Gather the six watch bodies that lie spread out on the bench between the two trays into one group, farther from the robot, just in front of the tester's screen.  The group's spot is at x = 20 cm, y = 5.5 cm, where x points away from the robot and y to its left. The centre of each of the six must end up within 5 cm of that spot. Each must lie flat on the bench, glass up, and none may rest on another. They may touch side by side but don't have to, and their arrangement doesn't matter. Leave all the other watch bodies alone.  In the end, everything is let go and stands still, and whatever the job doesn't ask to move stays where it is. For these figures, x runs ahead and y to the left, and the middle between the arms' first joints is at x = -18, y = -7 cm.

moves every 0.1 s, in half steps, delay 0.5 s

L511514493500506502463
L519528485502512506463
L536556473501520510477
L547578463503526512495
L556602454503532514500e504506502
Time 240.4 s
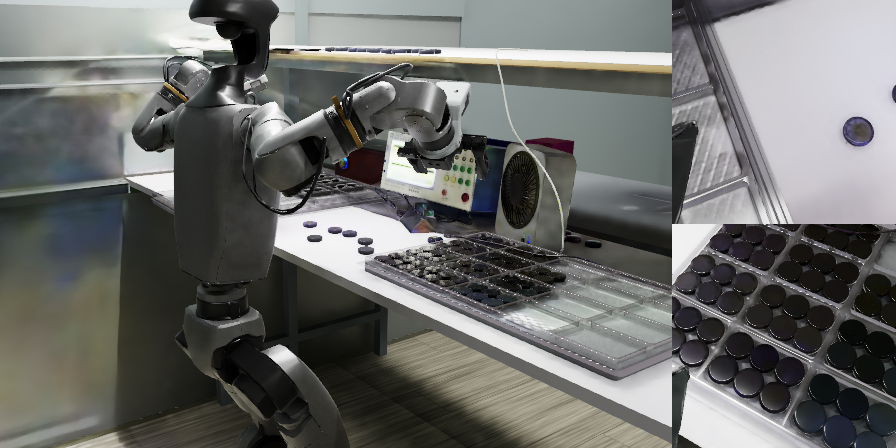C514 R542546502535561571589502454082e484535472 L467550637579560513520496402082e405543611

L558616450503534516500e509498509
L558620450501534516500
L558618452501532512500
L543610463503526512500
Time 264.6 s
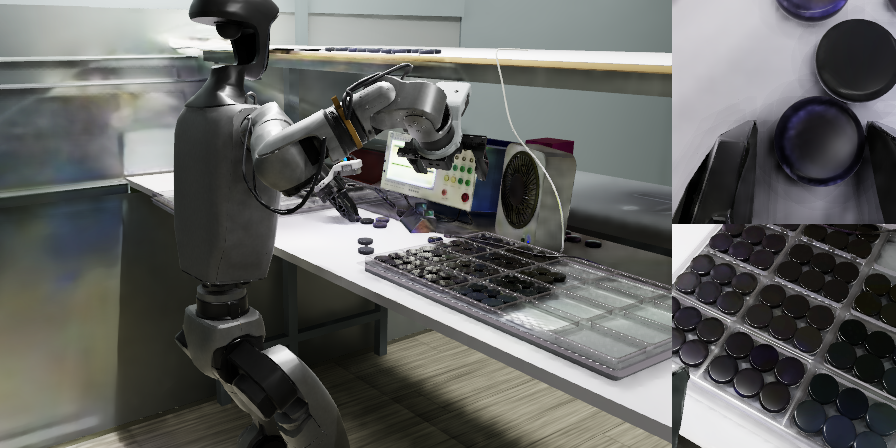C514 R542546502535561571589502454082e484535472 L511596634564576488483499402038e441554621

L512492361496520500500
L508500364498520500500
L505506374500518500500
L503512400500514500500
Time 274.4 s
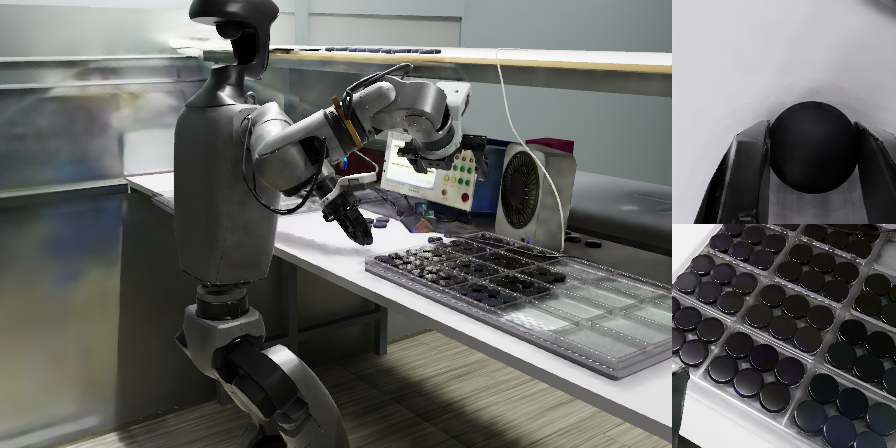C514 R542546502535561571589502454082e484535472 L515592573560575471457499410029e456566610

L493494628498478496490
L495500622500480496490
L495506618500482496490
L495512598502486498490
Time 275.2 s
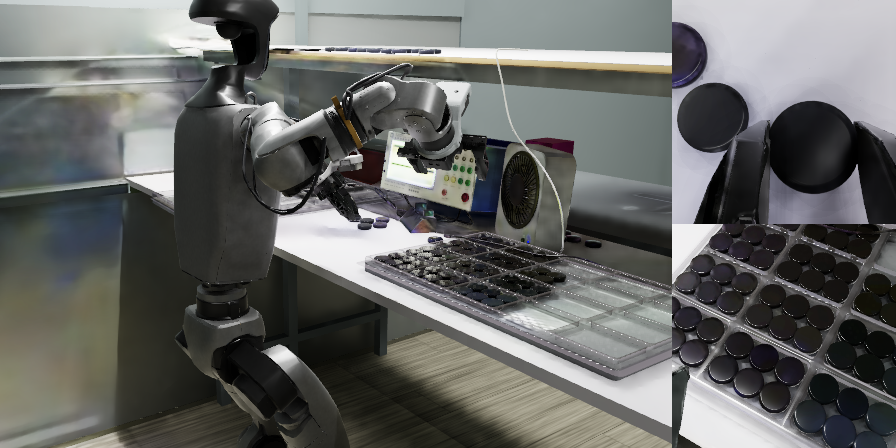C514 R542546502535561571589502454082e484535472 L510590610563575482476497403029e439553622

L501520514
L499512514
L497504512
L497500512
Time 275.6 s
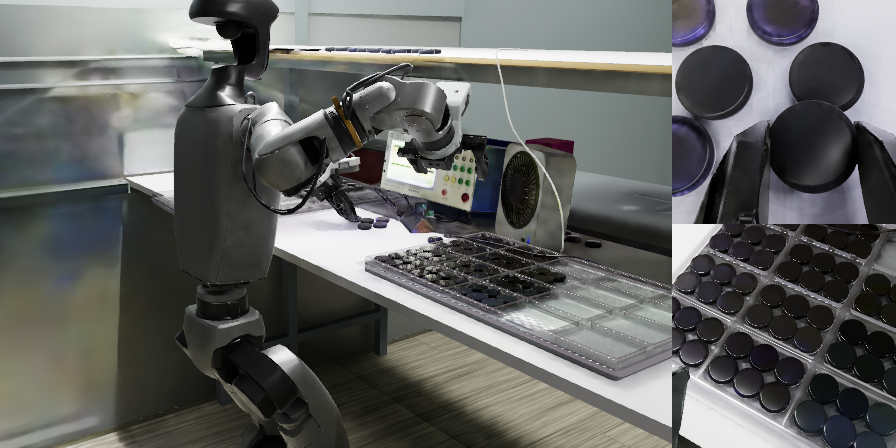C514 R542546502535561571589502454082e484535472 L509594620564575485481497402029e437552622

L497498510
L497500510
L497500510
L497498510
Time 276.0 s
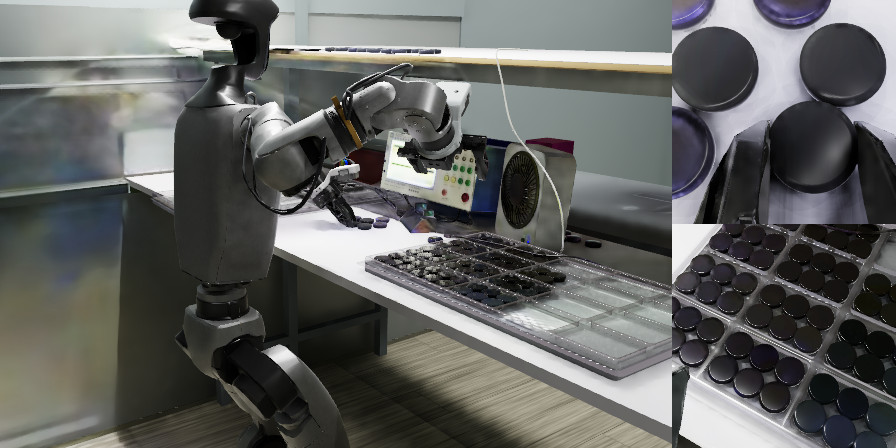C514 R542546502535561571589502454082e484535472 L509597621565575486481498402029e437554621

L497500510
L497500508
L498500506
hold
hold
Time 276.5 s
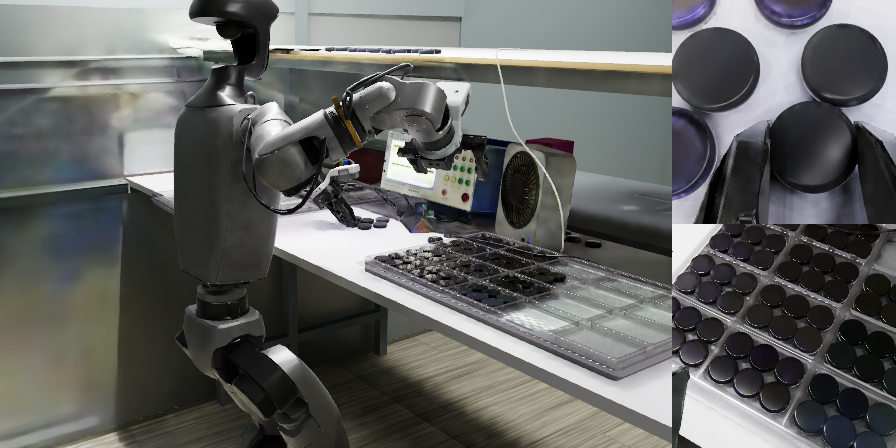C514 R542546502535561571589502454082e484535472 L509597621565574486481498402029e437554621

hold
hold
L500498500500500500514
L500498500500500500511
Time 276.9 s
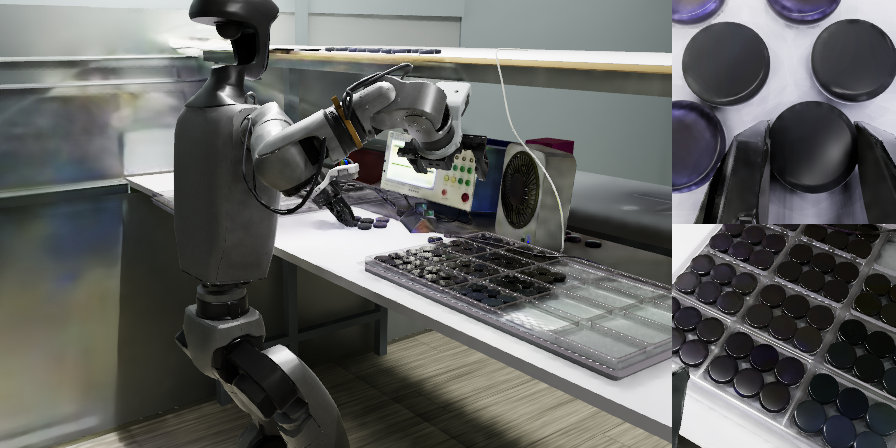C514 R542546502535561571589502454082e484535472 L509597622565575487482498402029e437554621

L500474498500500500507
L502452498
L497418508498500500540
L491400519498502498540
L482410527498502500529
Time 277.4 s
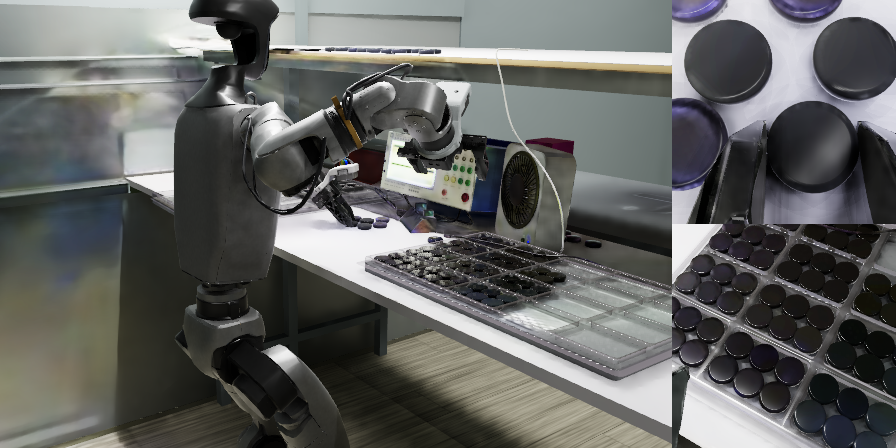C514 R542546502535561571589502454082e484535472 L509597622565575487482498402035e437553622

L482426523496502500510
L491458513
L496480506
L502494500
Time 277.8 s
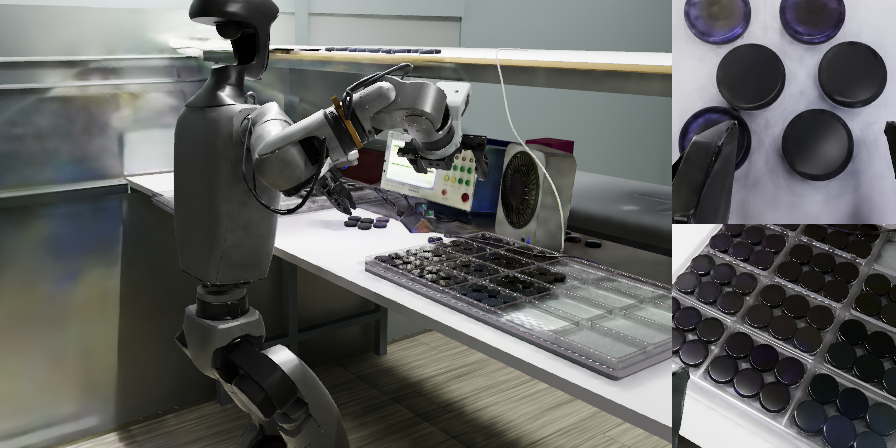C514 R542546502535561571589502454082e484535472 L508588625565575488483500401062e436549623

L504494500
L504494500
L504494500
L502496498
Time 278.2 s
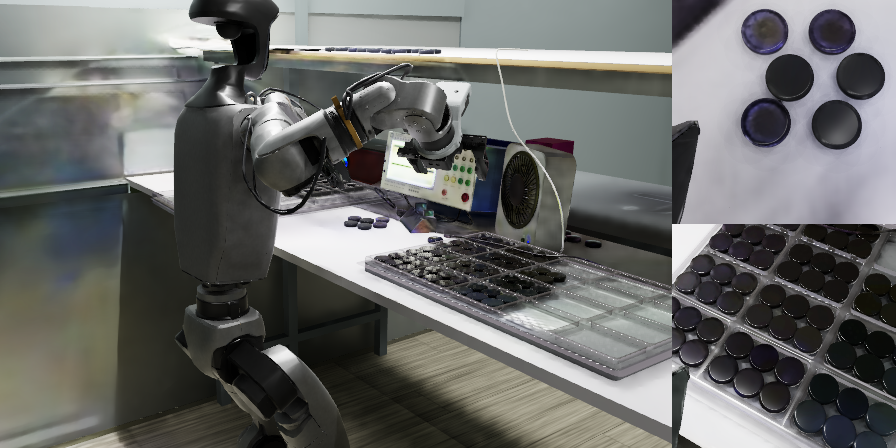C514 R542546502535561571589502454082e484535472 L505577629564576487483498402081e435542624

L502496498
hold
hold
hold
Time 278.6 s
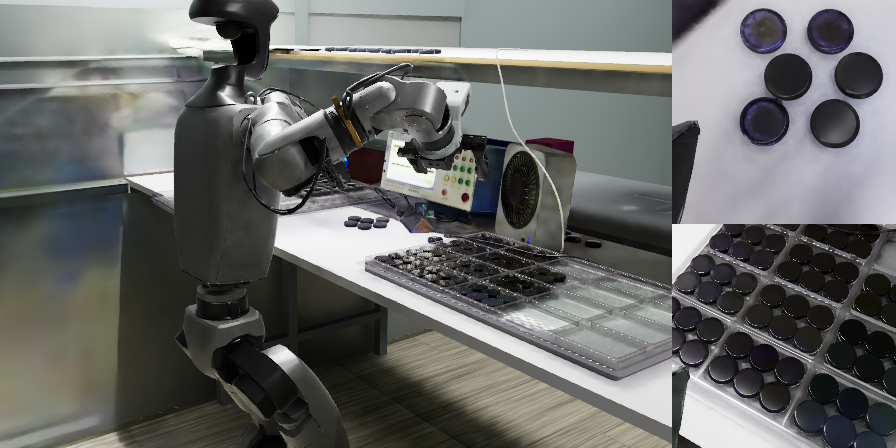C514 R542546502535561571589502454082e484535472 L505576629564575487483498402081e435542624

hold
hold
hold
hold
hold
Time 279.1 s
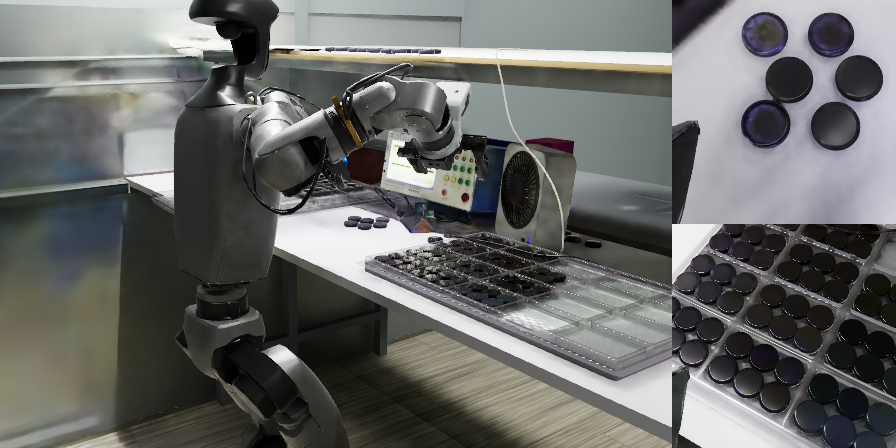C514 R542546502535561571589502454082e484535472 L506576629565575487483498402081e435542624

hold
hold
hold
hold
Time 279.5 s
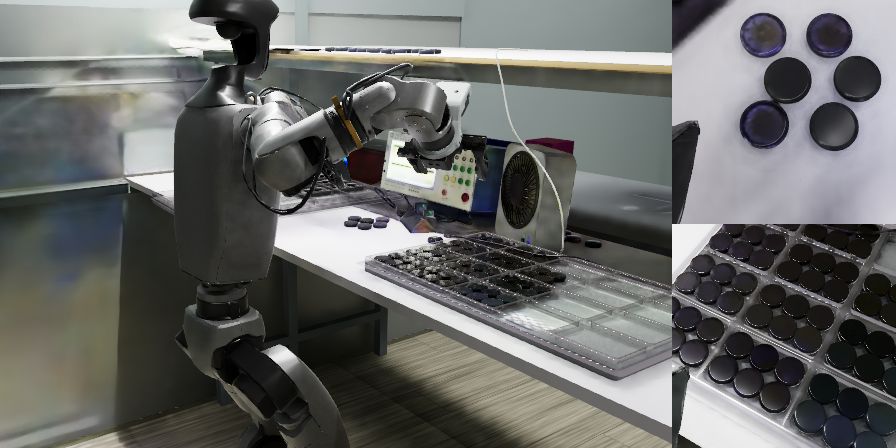C514 R542546502535561571589502454082e484535472 L506576629565575487482498402081e435542624

hold
hold
hold
hold
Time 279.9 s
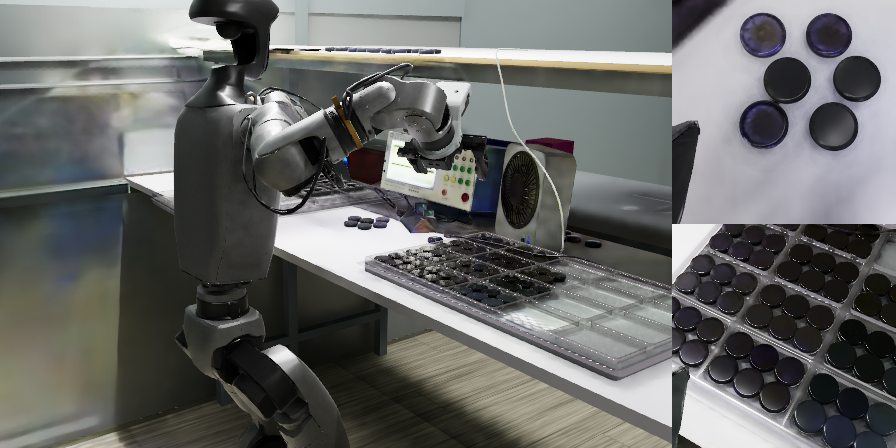C514 R542546502535561571589502454082e484535472 L506576629565575487482498402081e435542624

done
